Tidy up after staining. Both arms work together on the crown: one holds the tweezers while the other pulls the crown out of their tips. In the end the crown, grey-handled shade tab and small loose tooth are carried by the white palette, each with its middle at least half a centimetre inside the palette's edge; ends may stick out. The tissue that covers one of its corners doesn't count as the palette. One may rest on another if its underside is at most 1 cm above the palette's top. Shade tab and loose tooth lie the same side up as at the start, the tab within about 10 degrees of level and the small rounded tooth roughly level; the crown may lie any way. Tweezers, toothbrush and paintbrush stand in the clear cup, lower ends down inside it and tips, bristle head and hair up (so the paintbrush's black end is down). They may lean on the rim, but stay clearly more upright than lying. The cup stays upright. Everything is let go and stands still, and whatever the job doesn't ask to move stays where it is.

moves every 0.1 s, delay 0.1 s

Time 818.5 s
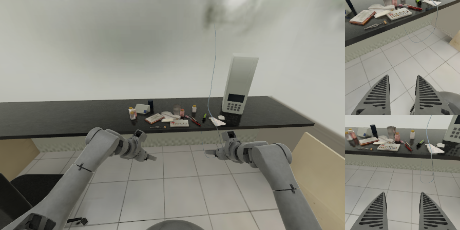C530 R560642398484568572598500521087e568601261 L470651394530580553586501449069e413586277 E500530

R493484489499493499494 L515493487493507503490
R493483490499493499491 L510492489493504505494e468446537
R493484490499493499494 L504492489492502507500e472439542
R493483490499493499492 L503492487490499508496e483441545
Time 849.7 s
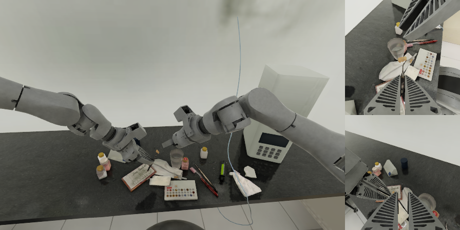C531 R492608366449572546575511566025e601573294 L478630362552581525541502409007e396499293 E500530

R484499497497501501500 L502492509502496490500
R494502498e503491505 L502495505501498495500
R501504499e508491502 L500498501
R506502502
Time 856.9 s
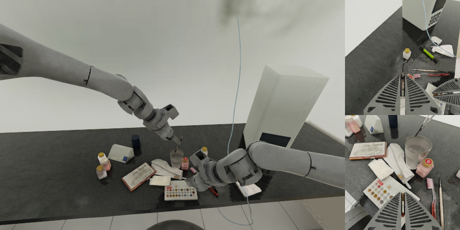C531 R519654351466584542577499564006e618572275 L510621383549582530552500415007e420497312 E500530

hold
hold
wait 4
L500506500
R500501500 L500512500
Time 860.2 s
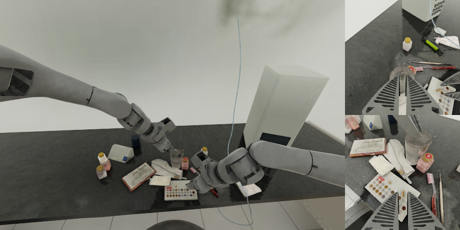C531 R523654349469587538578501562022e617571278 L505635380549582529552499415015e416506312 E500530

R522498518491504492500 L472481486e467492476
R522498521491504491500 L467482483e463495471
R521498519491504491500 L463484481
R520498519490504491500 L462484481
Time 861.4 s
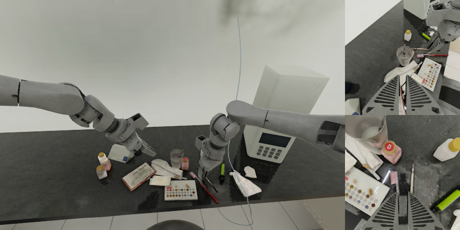C531 R540658359493599511585500552022e602561302 L480624367549582529552499415015e393502290 E500530

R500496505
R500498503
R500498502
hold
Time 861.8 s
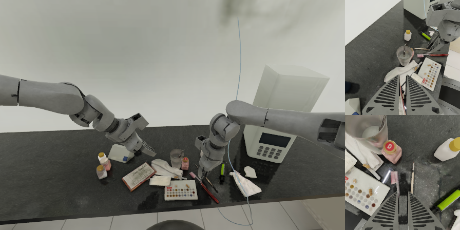C531 R540658360493599512585500552022e603559302 L479624367549582529552499415015e392502290 E500530

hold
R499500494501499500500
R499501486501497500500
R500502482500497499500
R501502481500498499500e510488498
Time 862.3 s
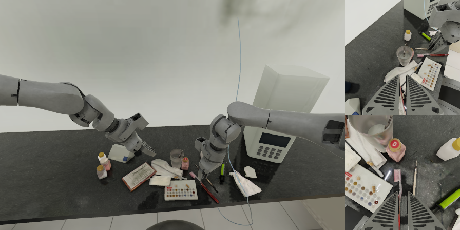C531 R539657357493599513584499555022e605559301 L479624367549582529552499415015e392502290 E500530

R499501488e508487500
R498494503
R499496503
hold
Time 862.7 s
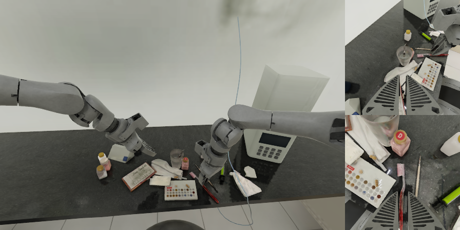C531 R540658353493599513583498556022e607556300 L479624367549582529552499415015e392502290 E500530

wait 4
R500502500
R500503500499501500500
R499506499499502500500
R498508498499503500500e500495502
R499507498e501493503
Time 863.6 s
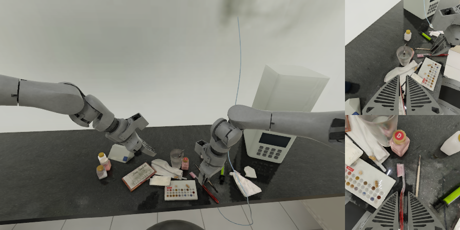C531 R540661351494599511584499554022e607556300 L479624367549582529552499415015e392502290 E500530

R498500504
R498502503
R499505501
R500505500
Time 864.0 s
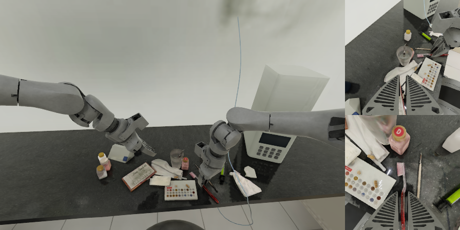C531 R539661353493599512585499553022e607555301 L479624367549582529552499415015e392502290 E500530

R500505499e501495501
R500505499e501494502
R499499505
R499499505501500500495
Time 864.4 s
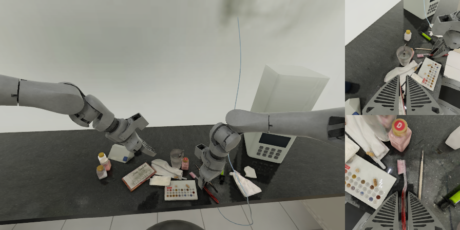C531 R539663352493599511585500553022e607554301 L479623367549582529552499415015e392502290 E500530

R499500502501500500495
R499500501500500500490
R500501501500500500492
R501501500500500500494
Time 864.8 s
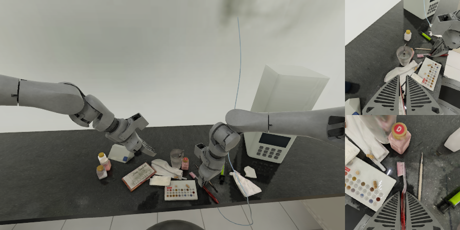C531 R539663353493599512585500553010e607554302 L479623367549582529552499415015e392502290 E500530

R500500500500500500495
R500500500500500500495
R500500500500500500495
R500500500500500500505
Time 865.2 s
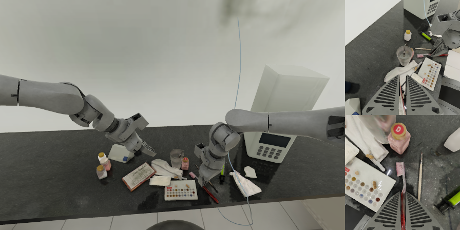C531 R539663353493599512585500553009e607554302 L479623367549582529552499415015e392502290 E500530

hold
hold
hold
R500495499
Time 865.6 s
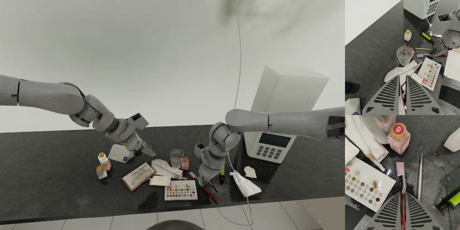C531 R539663353493599512585500553009e607553302 L479623367549582529552499415015e392502290 E500530

R500489499
R500479501503500502500
R499471504506500504500
R497467506512500508500
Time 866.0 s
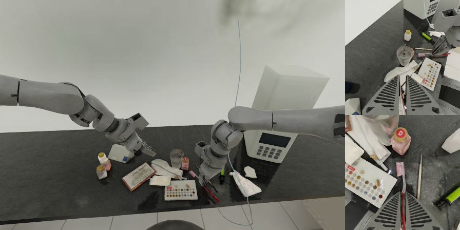C531 R539658352492599514585500553009e610552299 L479623367549582529552499415015e392502290 E500530

R496466508516500511500
R496467503516501513500
R498468502516501513500
R497469502516501512500
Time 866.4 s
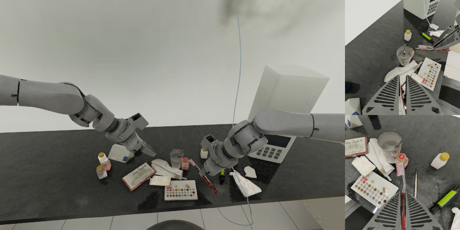C531 R537644356477591536584500554009e623549285 L479623367549582529552499415015e392502290 E500530

R496469502516501512500
R492469505516501513500
R490471507516501513500
R486473510516501513500
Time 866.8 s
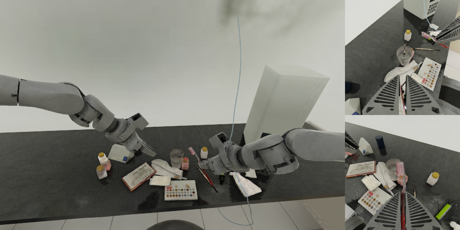C531 R534630359464574557584500554009e631548265 L479623367549582529552499415015e392502290 E500530

R482475512515500513500
R477476516515500513500
R474477519516500512500
R471481520515500512500
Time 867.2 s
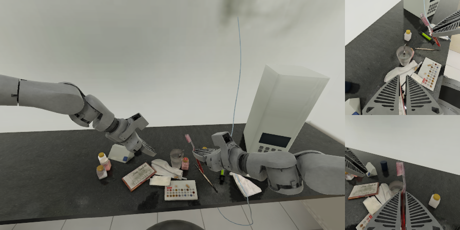C531 R524617368452547574584500555009e632552258 L479623367549582529552499415015e392502290 E500530

R470484521514500512500
R468489522512500511500
R468493522510500509500
R467497523509499508500
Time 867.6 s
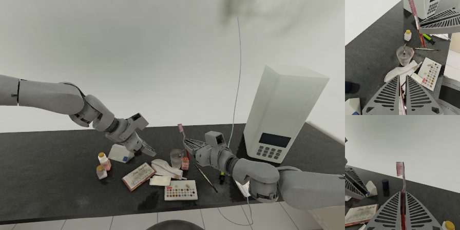C531 R515612376447528580584501555009e628560263 L479623367549582529552499415015e392502290 E500530

R466500524509499507500
R473501519506500505500
R479500513504500504500
R489498507503500503500
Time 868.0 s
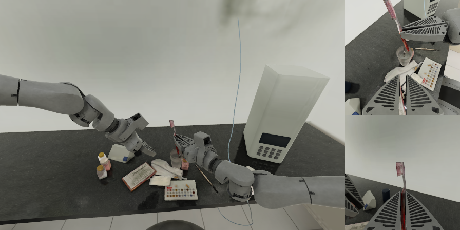C531 R504612385445515582583501555009e620570272 L479623367549582529552499415015e392502290 E500530

R496499503
hold
R500498501
R500498501
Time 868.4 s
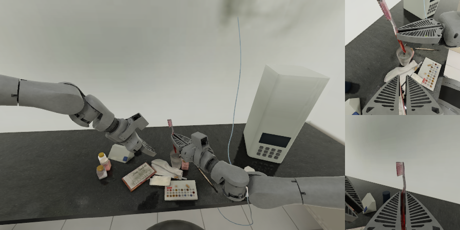C531 R502612386445513582583501556009e618572273 L479623367549582529552499415015e392502290 E500530

R500498501
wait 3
R501506500
R503513500
R503523498
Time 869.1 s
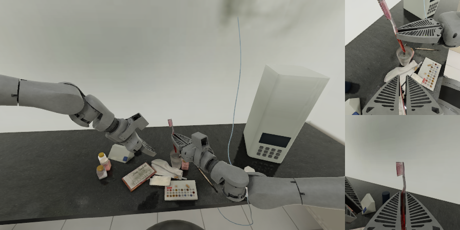C531 R503613387445512583583501555009e617573273 L479623367549582529552499415015e392502290 E500530

R502529495
R501533493
R501533493
R501531494
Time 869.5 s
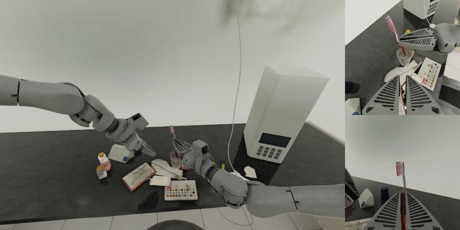C531 R504623386445512583584501555009e615577272 L479623367549582529552499415015e392502290 E500530

R500528494
R500522494
R499519495
R499513496e496508493
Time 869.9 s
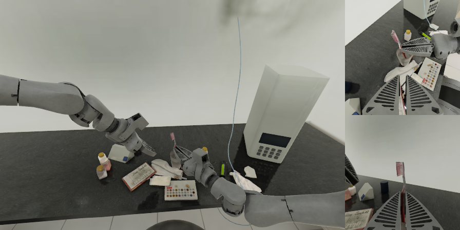C531 R505632385445512583584501555009e612581271 L479623367549582529552499415015e392502290 E500530

R499509496e497506493
R499508496
R499505497
R499502499500499499514
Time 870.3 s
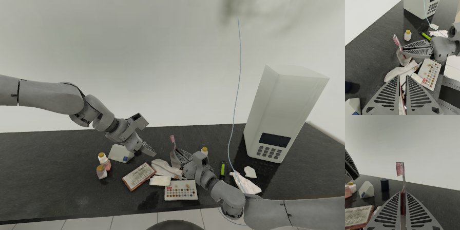C531 R505635384445512583584502555009e611583269 L479623367549582529552499415015e392502290 E500530

R499501499500499499512
R499501499499500499508
hold
hold
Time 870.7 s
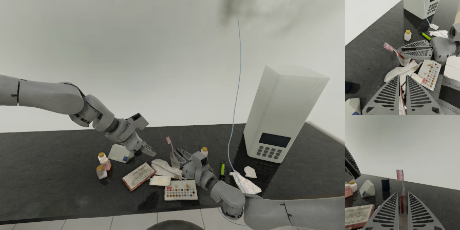C531 R505635383445513582583501556020e611583269 L479623367549582529552499415015e392502290 E500530

hold
hold
hold
hold
hold
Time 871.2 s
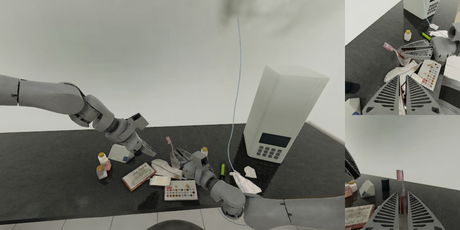C531 R505635384445513583583501555020e611583269 L479623367549582529552499415015e392502290 E500530

hold
R503499496
R506496491
R510493484
R513492480499500500500
R512498479493503498512
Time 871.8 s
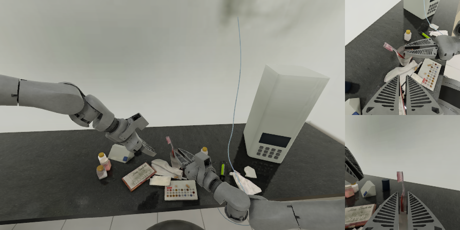C531 R507633380445513583583501555020e614580267 L479623367549582529552499415015e392502290 E500530

R508503479488505495512
R504503480484505494520
R503504482482506493515
R502502482483506493521
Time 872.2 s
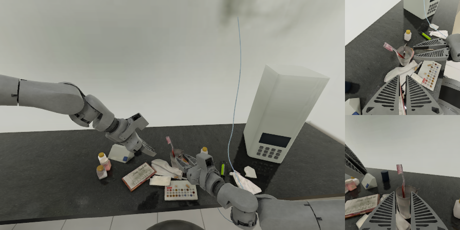C531 R511636371453533582588507548040e620574265 L479623367549582529552499415015e392502290 E500530

R500501482483506493515
R500501486483506494524
R497501487484505494518e490501521
R497502492485505494509e484504525
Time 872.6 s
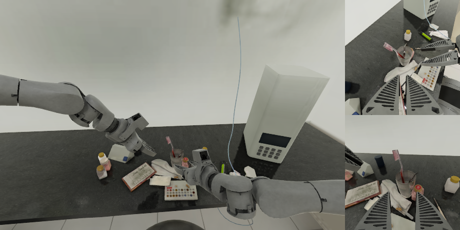C531 R513639364467561572593510534073e620569273 L479623367549582529552499415015e392502290 E500530

R496508490483505494500
R496508498484505494500
R497506506485506494500
R500496522487508493500e470432572
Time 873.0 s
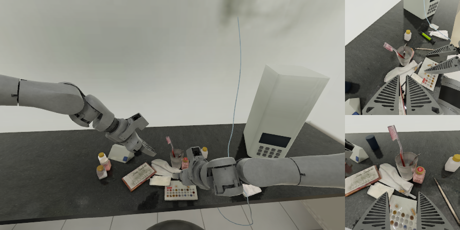C531 R512647355475579556596511527073e614565286 L479623367549582529552499415015e392502290 E500530

R500491530488508492500e464447558
R495493526489506494500
R494504512486505495500
R496510506484506494500e463482526
